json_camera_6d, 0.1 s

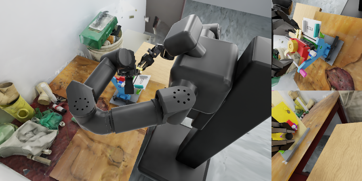R 28 -163 1259, -67 71 23, 74 59 33, 19. L -41 -96 968, -4 7 100, -100 3 -4, 82. Camera 1028, 0 -58 -82
{"right": {"position": [0.028, -0.163, 1.259], "rotation": [-0.102, -0.389, 0.915, 0.738, 0.587, 0.332], "gripper": 0.019}, "left": {"position": [-0.041, -0.096, 0.968], "rotation": [0.028, 0.997, -0.070, -0.999, 0.025, -0.043], "gripper": 0.082}}

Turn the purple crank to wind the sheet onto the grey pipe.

{"right": {"position": [0.025, -0.152, 1.274], "rotation": [-0.106, -0.385, 0.917, 0.739, 0.586, 0.332], "gripper": 0.000}, "left": {"position": [-0.041, -0.096, 0.968], "rotation": [0.028, 0.997, -0.070, -0.999, 0.025, -0.044], "gripper": 0.082}}
